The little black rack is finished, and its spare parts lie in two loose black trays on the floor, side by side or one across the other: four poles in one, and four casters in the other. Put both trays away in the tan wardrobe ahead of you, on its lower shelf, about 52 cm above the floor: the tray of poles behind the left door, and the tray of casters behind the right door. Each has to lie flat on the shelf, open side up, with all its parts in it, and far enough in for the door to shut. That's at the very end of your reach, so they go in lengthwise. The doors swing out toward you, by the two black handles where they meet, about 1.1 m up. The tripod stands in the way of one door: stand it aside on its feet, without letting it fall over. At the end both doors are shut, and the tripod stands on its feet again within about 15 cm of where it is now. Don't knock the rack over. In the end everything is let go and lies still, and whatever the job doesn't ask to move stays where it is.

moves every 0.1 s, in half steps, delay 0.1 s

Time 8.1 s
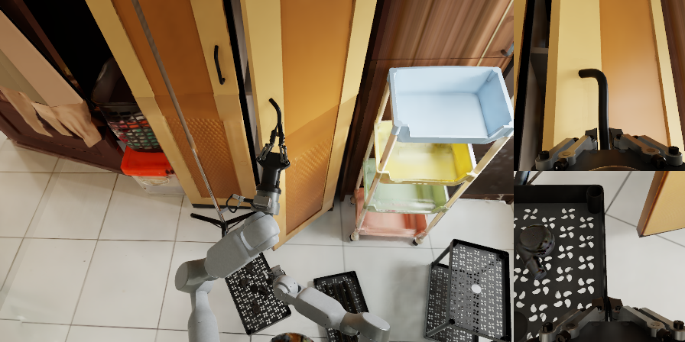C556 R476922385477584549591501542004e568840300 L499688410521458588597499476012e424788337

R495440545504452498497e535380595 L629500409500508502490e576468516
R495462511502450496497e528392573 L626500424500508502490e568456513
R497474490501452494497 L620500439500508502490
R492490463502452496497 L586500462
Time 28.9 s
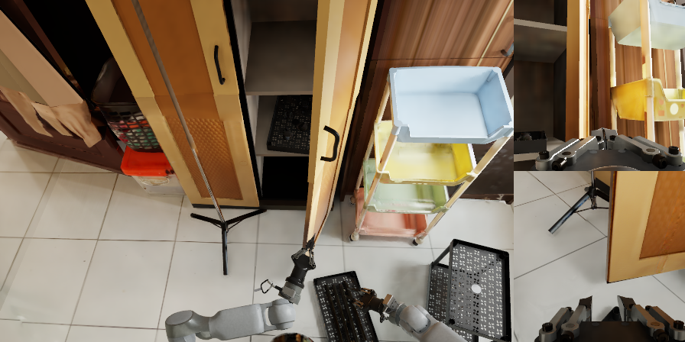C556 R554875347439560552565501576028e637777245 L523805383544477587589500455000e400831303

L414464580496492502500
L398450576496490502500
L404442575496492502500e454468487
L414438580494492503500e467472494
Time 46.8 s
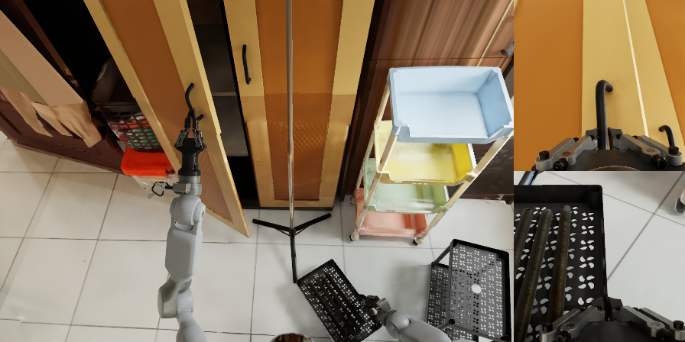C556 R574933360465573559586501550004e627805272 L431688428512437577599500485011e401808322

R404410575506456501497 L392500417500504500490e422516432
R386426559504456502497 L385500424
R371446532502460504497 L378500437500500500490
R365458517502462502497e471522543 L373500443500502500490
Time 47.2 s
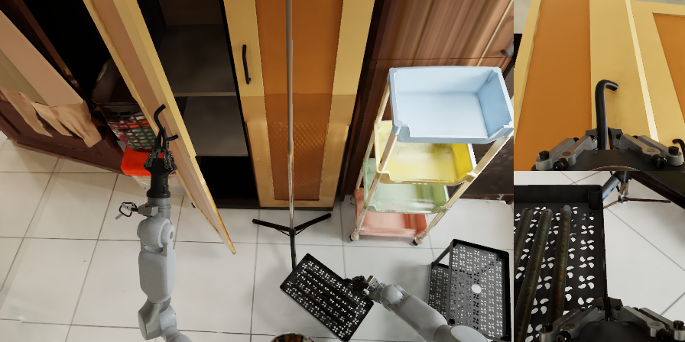C556 R555918372448572546567500574004e625802280 L411688411515437576598500481011e387812309

R359474495500464502497e468530540 L366500454
R351470496503468506497 L361500463500500498490
R348472492502468504497 L357500477500502498490
R350476486502468504497 L349500484
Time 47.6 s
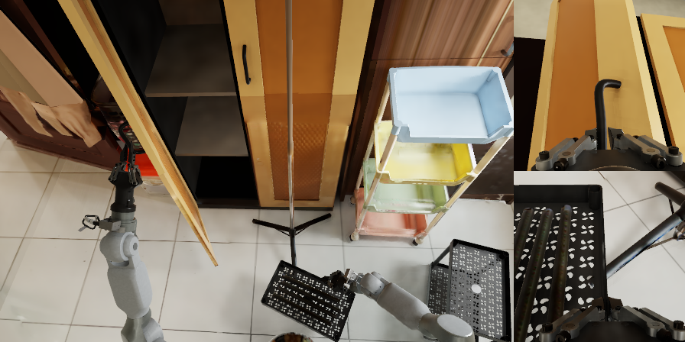C556 R529914371439572532547500588004e618807289 L388688402519437575597502476012e377811297

R347478483502468504497e445536550 L353502496500498496490
R351480480500468502497e437540549 L358502505497498494490
R360476489500472504497 L392502510
R369474494502474504497 L423502510
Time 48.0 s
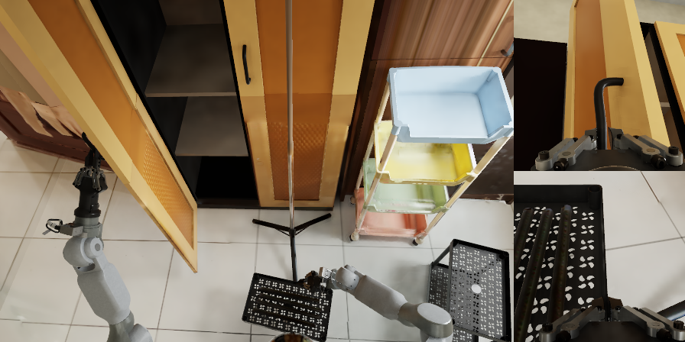C556 R502911367433572517526501596004e608812299 L364688400520437575597501474012e371805292

R403482495502480502497 L471502507500500500516
R431488493502486502497 L492504505500500500516
R470496499502492502497e481512508 L500502504500500500513
R488496501e494510499
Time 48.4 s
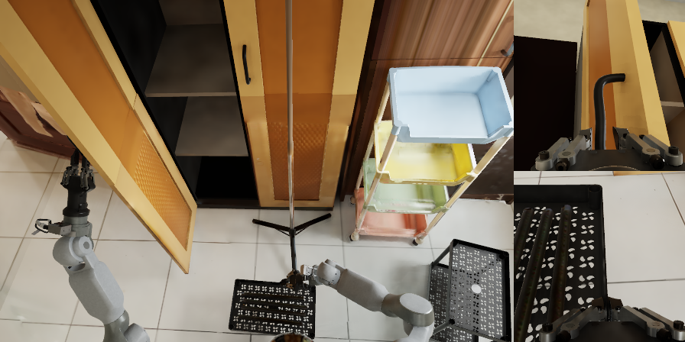C556 R485909365431571510514500599004e598814307 L357688401519437576597500475025e370803292

R494494505
R495492507
R496494504
R494492503
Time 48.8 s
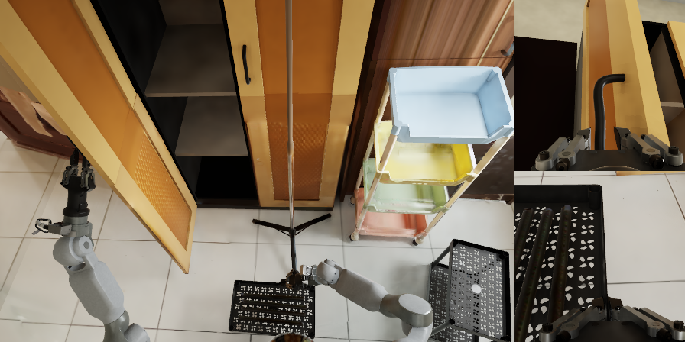C556 R485909365430571509513500599004e598815307 L357688401519437575597500475026e370803292

R496494502
R496496500
R498498500
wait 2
L493522475
L488542449
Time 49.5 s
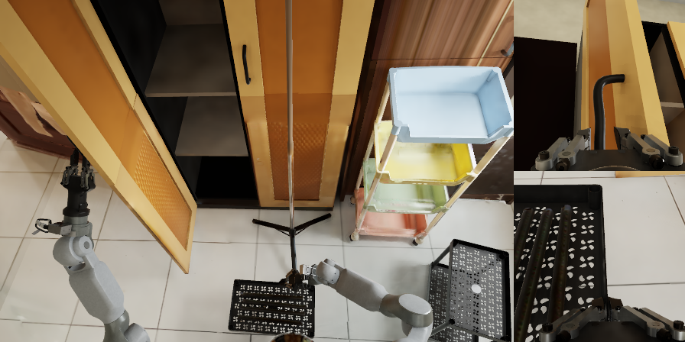C556 R484909366430571509513500599004e598815307 L357689400519437575597500475026e370804291

L492568422500502502500
L500582407500506502500
L524602423496512502500
L548606438494518505500
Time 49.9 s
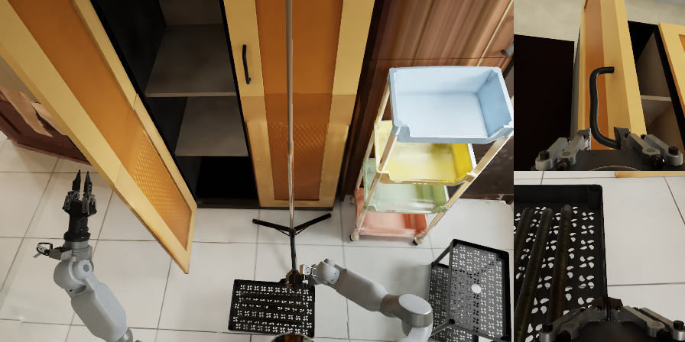C556 R484908366430571509513500599004e598815307 L356704386522438575596500472026e372817280

L565610455493522507500
L570610462493522507500
L573612466493522507500
L573612468492524505500
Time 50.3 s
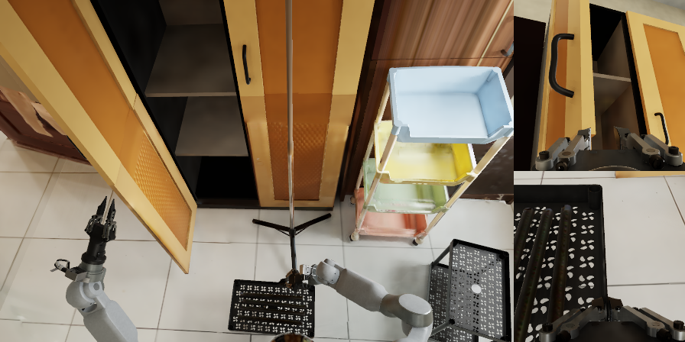C556 R484908366430571509513500599004e598815307 L368727377536443574590502457026e380832270

L571610468492524505500
L571612468490524505500
L571612468491522507500
L571612468493522507500
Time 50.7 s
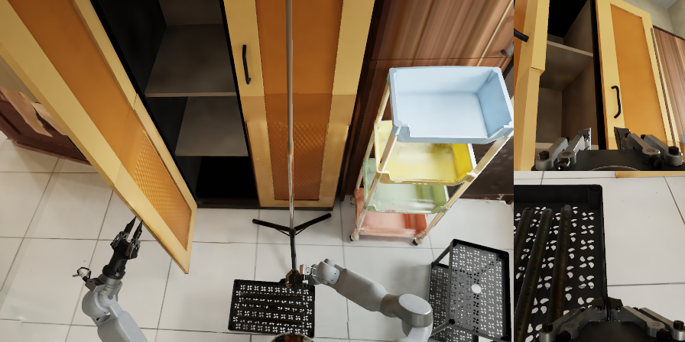C556 R484908366430571509513500599004e598815307 L383750371551449569581503442026e387840260

L573612468492524505500
L573616468490524505500
L573616470491524507500
L571616472491524507500
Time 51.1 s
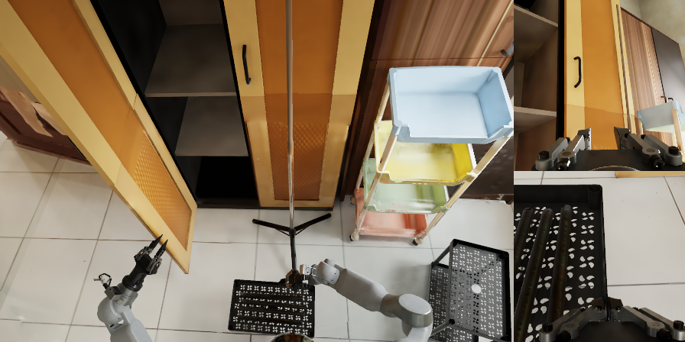C556 R484908366430571509513500599004e598815307 L398773364564455562570503429026e392845250

L568618476489524509500e489488455
L568620480489524511500e476478460
L567622485490526517500
L565624491488526521500
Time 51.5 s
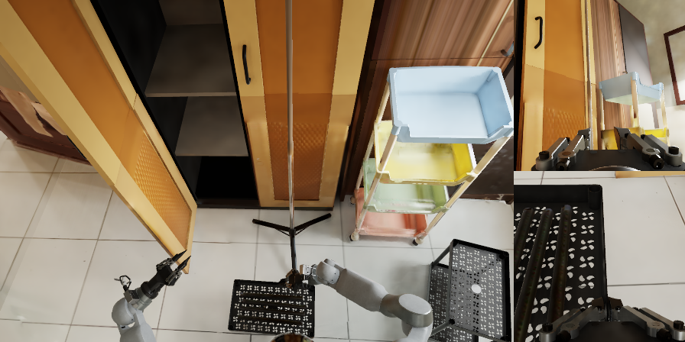C556 R484908366430571509513500599004e598815307 L412796360578464552556504418026e390843243

L560624497489524525500e451460507
L561624501489524527500e439450517
L559630506487526532500
L557630510488526534500
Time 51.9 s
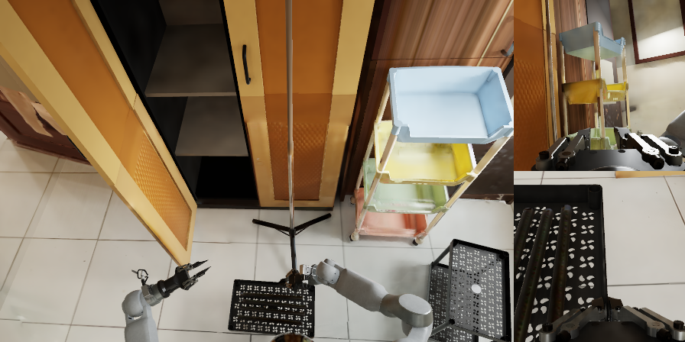C556 R484908366430571509513500599004e598815307 L425821359591484538540507409026e382836246

L554624514490524535500e455454563
L552626514490524537500e455448569
L552628514488526540500
L554628516488526540500
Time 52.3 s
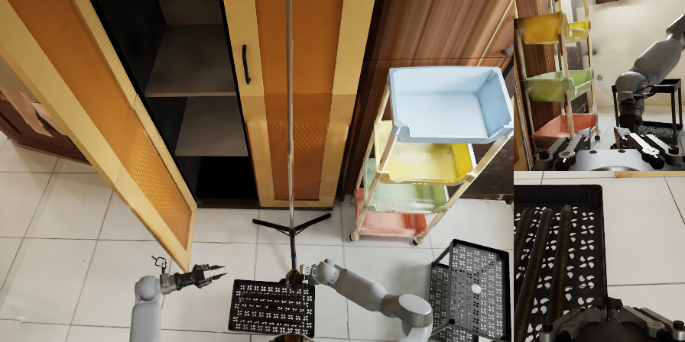C556 R484908366430571509513500599004e598815307 L437847362597511521520508402026e375829259

L554622516490526537500e504482590
L554622516490524537500e510482591
L546620513492522537500
L548610515492522533500
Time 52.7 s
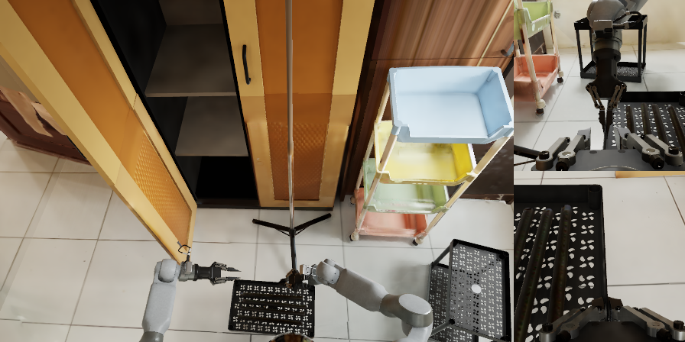C556 R484908366430571509513500599004e598815307 L449873366592539502500505400026e377827276

L537580510492516523500e526490570
L523550510496510515500e508478551
L500528504497504508500
L498510502
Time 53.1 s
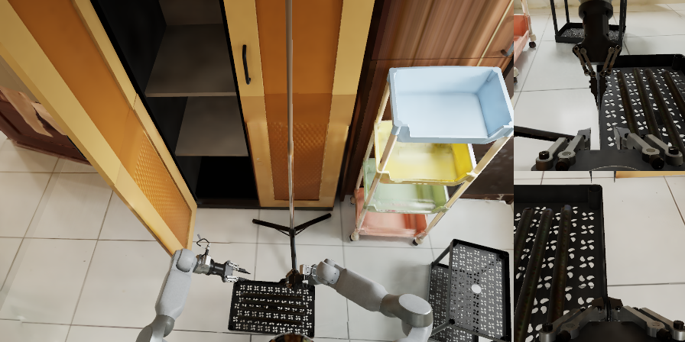C556 R484908366430571509513500599004e598815307 L456887368585553491489500401026e382826288

hold
hold
hold
L510528501
L520560502
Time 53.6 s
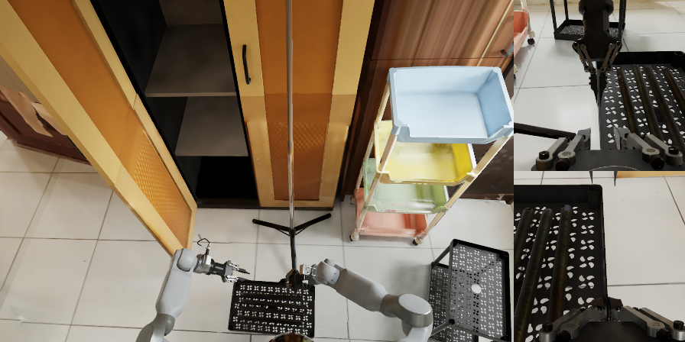C556 R484908366430571509513500599004e598815307 L456889368584553491489500401026e383826290

L522574498
L512570499e519502522
L502556502e509494523
L494550499
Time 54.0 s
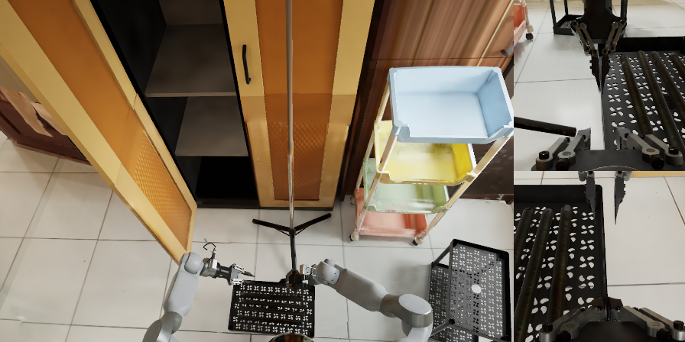C556 R484908366430571509513500599004e598815307 L460901368585552491489500401026e388829293

L496526500500498502474
L498510500500498502474
L498500500500500500484
hold
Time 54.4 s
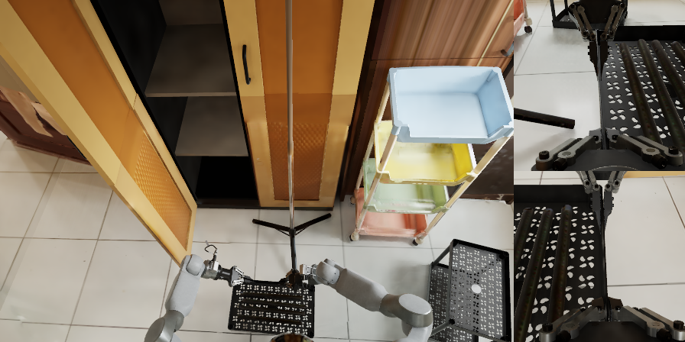C556 R484908366430571510514500599004e598815307 L460906368584553491489500401004e389829294

hold
hold
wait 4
R500500498498500500526
R500500498498500500526
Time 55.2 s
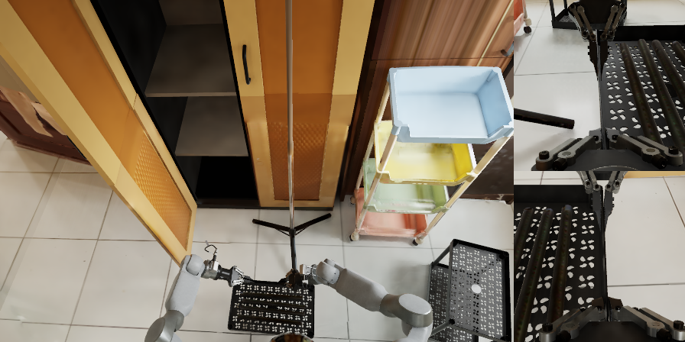C556 R484908366430571509513500599006e598815307 L460906368584553491489500401004e389829294

R500500504500502500520
R503502506502502498506 L506498499
L506498499
L506498499
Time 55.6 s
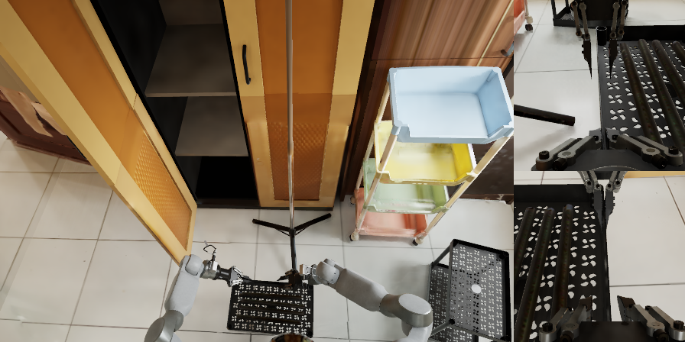C556 R484908366430571509513500599028e598815307 L459906368584553491490500401004e389829294

L506498499
R524478499 L504498500
R546454497
R582432491500506502500
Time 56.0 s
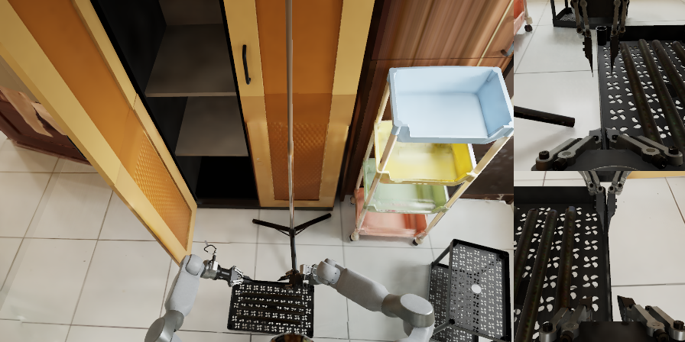C556 R486905365430571509513500599028e601813305 L459906368584553491489500401004e389829294

R603422485500512504500
R624432474502522504500 L488488501500488500497e466478484
R631444468503530506500e602472368 L476478505500476500497e441468458
R634456455503534506500e595472353 L454470499498464502497
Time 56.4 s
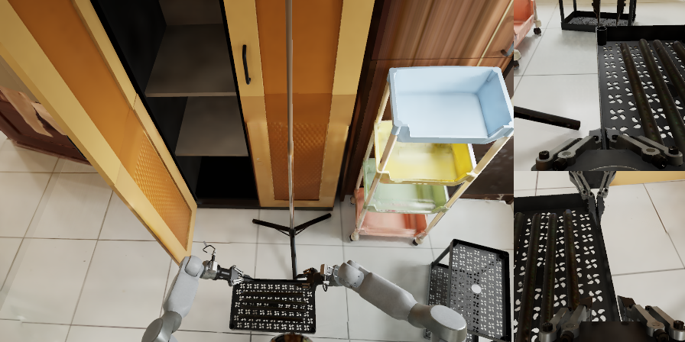C556 R505892362429569517523500597028e617804291 L458904370585552497496500400004e385827291

R637454461503538508500 L454462499498454500497
R635448461505538508500 L450452499500452500497
R638456457503536506500 L454448499502454500497
R628460458503534506500 L454440505502454500497
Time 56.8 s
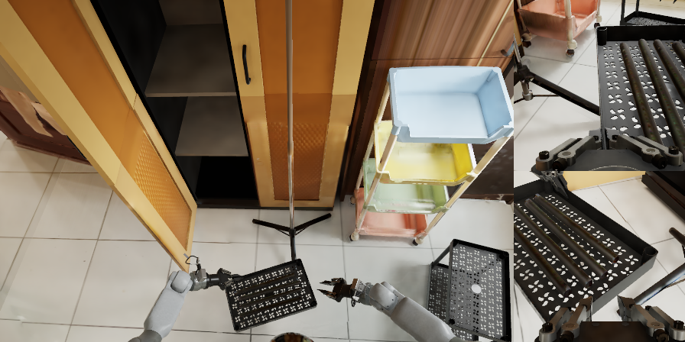C556 R531883354432564537547500588028e632795264 L447897372581553526531499405004e370817275

R625464462503534506500 L455432511500452500497
R591474470500524504500 L452420521500452500497
R566484477500516500500 L452412525500452500497
R529492487500508500500 L450400536502452502497
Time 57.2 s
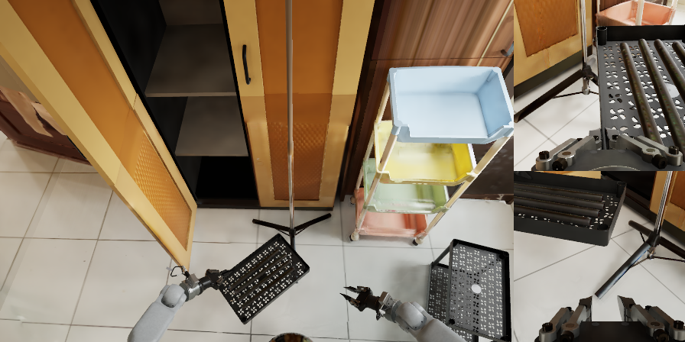C556 R551876348438560551563500577028e637781246 L435883377566553554564499423004e360800263

R511502491 L450392540502454502497
R502502496 L453382547500456500497
R502502496 L454380553500456500497
R502502498 L452376560502458502497
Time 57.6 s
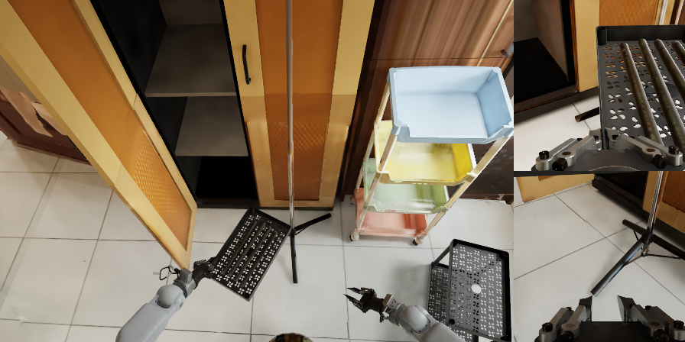C556 R554875347439560552565500576028e637779244 L423862387542554573587498451004e356781261

L452374560502458502497
L448372562504456502497
L449370564504456502497
L452376562504458500497
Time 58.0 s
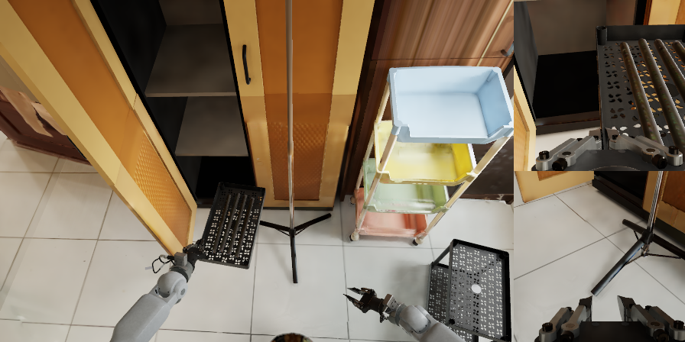C556 R554875347439560552565500576028e637779244 L411839399514555582599500483004e356777262

L454376561506462499497
L465404548506472499497
L474430535506480499497e515526547
L486468518502490500497e505494524
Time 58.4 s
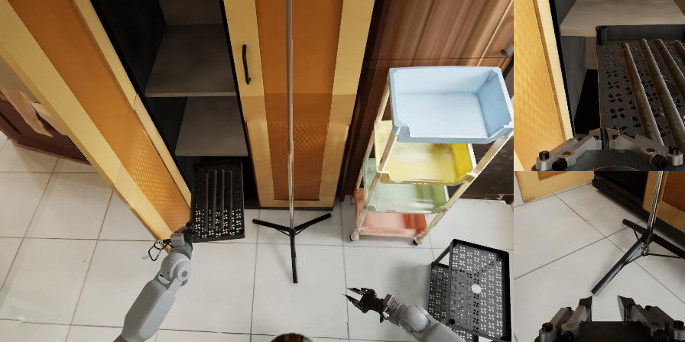C556 R554875347439560552565501576028e637779244 L403819409495554584600499507004e359795269

L491488507
L492498503
L492496503
L492494503
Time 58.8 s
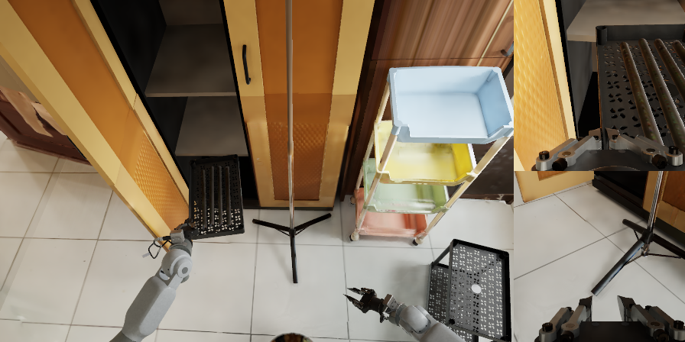C556 R554875347439560552565501576028e637779244 L403817410493554584600499509004e360795272

L492494503
L494496501
L496496500
hold
hold
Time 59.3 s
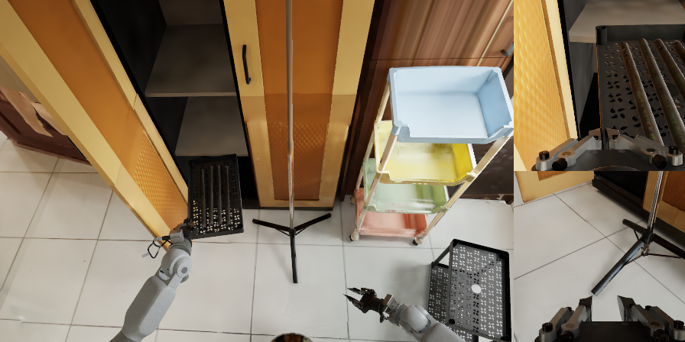C556 R554875347439560552565501576028e637779244 L402817410492553584600499510004e360795273

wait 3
L497500530
L496500559
L494504595
L493506617500502498497e532494589
L488506628e533470595
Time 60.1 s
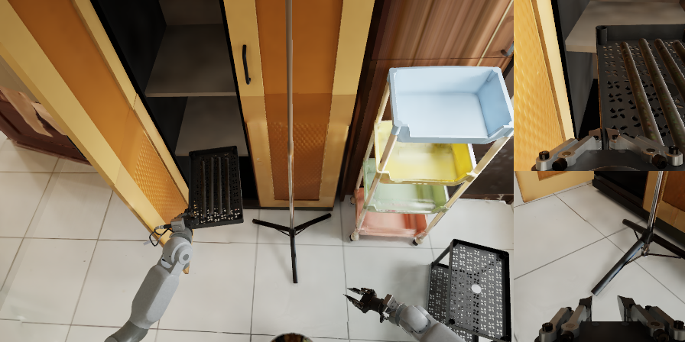C556 R554875347439560552565501576028e637779244 L402816424493553585600500509004e366800284

L480506627498500500497
L484506629
L484508629498500498497
L482506629498502500497
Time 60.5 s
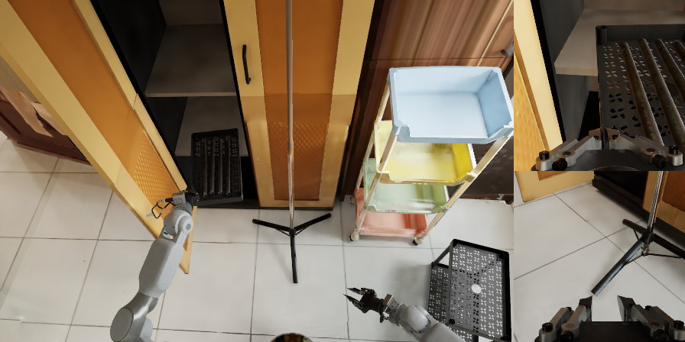C556 R554875347439560552565501576028e637779244 L401816450495553585600500506004e375796303

L480508627e577452596
L479508617
L476508607
L478520573498498498497
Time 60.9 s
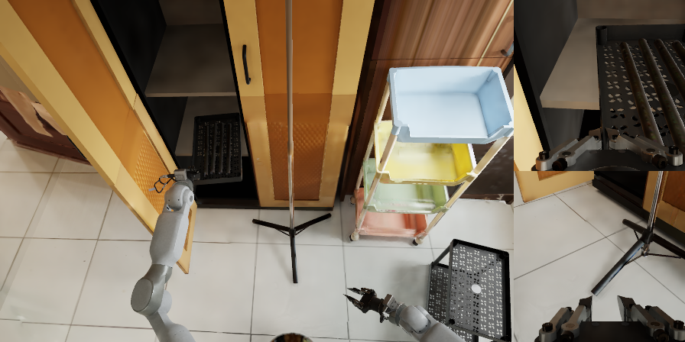C556 R554875347439560552565501576028e637779244 L400816475497553585600500504004e390788321

L479526543
L478532522
L492530517
L501518510
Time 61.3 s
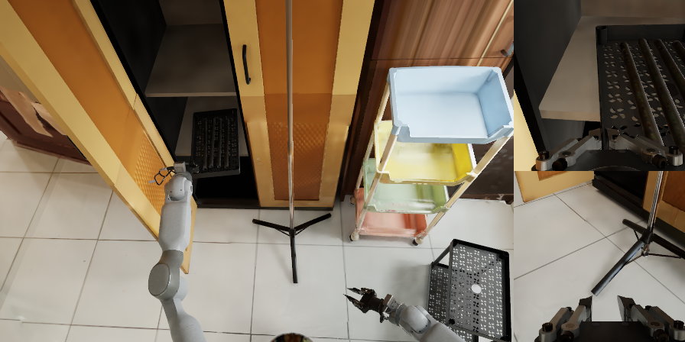C556 R554875347439560552565501576028e637779244 L397821484496553584600500505004e402784330

L498504502
L500498500500500500522e496490498
L502500500500500500522
L500502500500500502517
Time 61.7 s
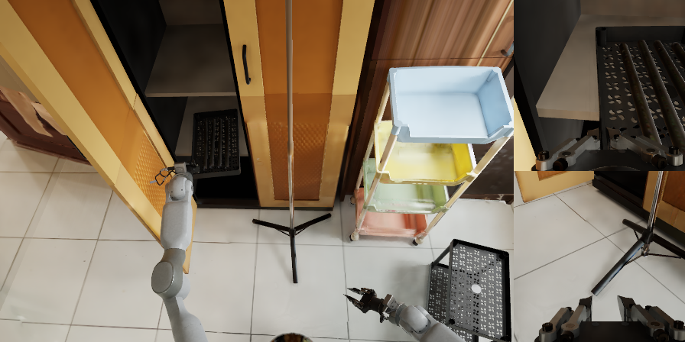C556 R554875347439560552565501576028e637779244 L397822485496553585600499505014e404784331

L500508498
L500506498
hold
hold
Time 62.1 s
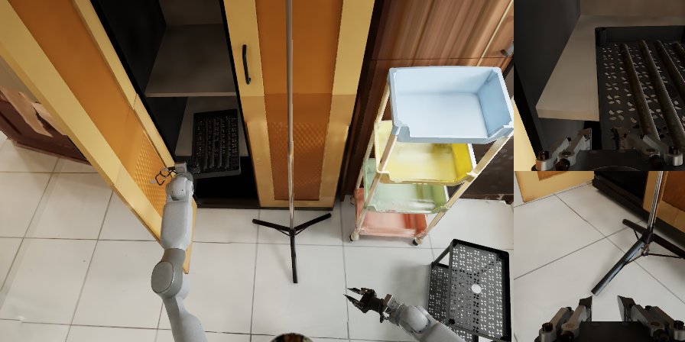C556 R554875347439560552565501576028e637779244 L397822485496553585600499505024e404783331

hold
hold
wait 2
L500474486
L503450470
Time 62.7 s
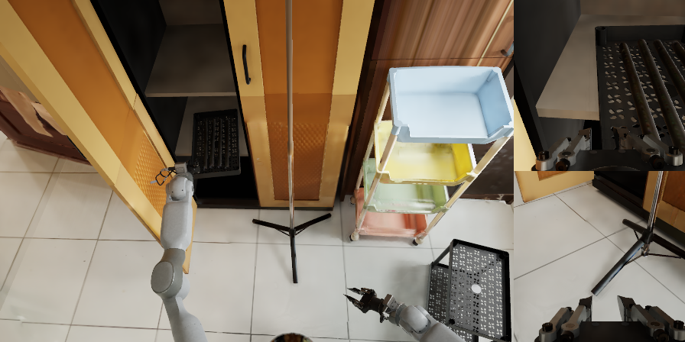C556 R554875347439560552565501576028e637779244 L397822484496553585600500505024e402784330

L527442453506502499538
L558448443512504501538
L595476429518508502527
L616490421524508501509e430530433
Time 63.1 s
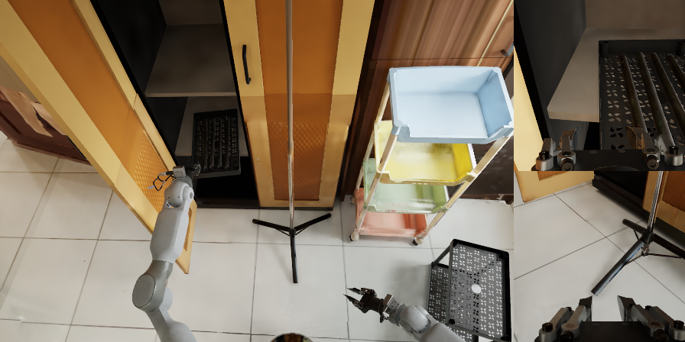C556 R554875347439560552565501576028e637779244 L400812474494548587600500507057e389786320

L624502416524508501500e445524440
L621504414523508504500
L594524439520508502500
L564540463520506500500
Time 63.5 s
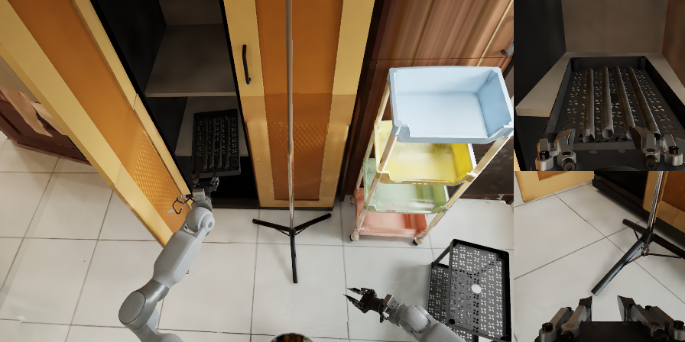C556 R554875347439560552565501576028e637779244 L420811459496532595600500505062e379792310

L524554501516502500500
L509560529510502501500
L498536557506502501500
L491518569
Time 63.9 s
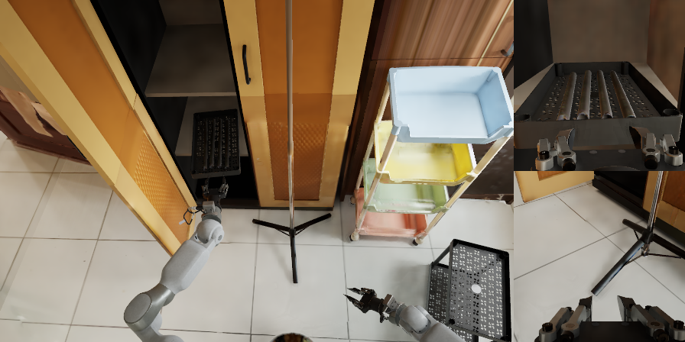C556 R554875347439560552565501576028e637779244 L426820460498521598600499502062e381798310

L489500580500502500500
L489500580
L484504578
L486504578500500502500
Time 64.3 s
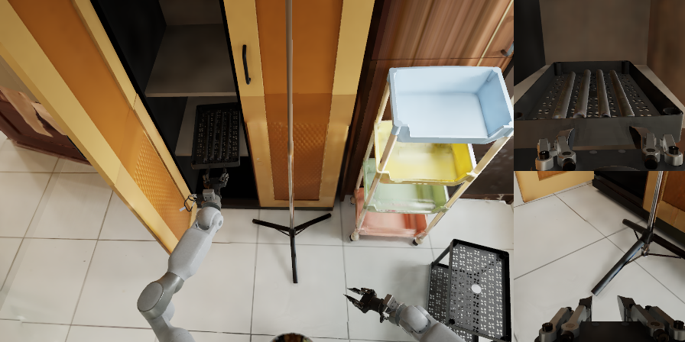C556 R554875347439560552565501576028e637779244 L426821475500521598600499500062e391798319

L486504578500502502500
L480504579
L481504564
L483504550498498500500
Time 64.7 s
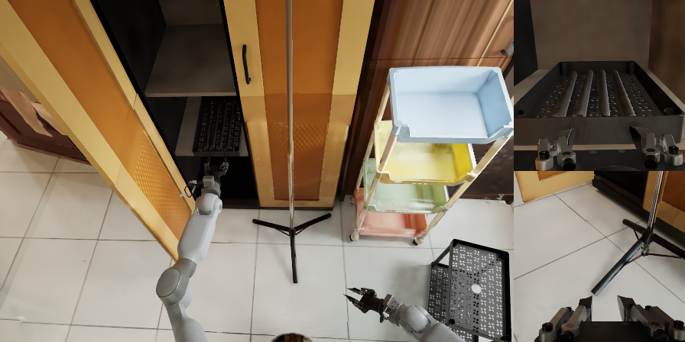C556 R554875347439560552565501576028e637779244 L426821490503520598600499497063e405796328

L483504526
L483502508
L492504501
hold
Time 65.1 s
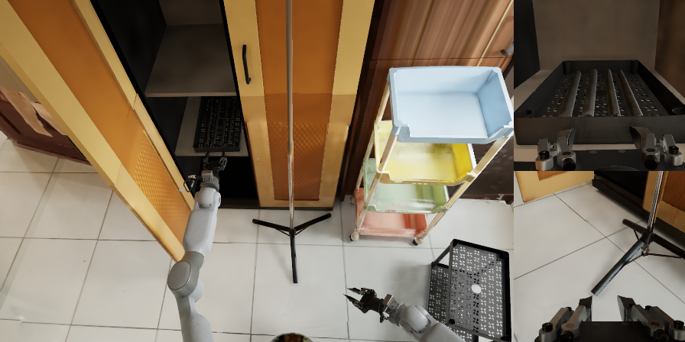C556 R554875347439560552565501576028e637779244 L424821495502521598600499499063e413794333

hold
L506502499
L504500500
L502500466502502500500
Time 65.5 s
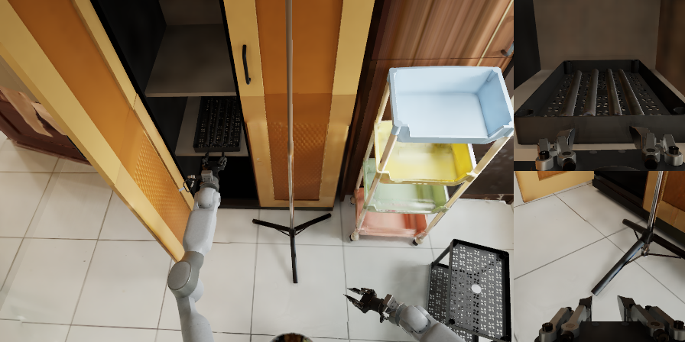C556 R554875347439560552565501576028e637779244 L423821495502521598600499498063e411795332

L501500432
L511494400516506498500
L536478389530512497500
L543480395540514496500
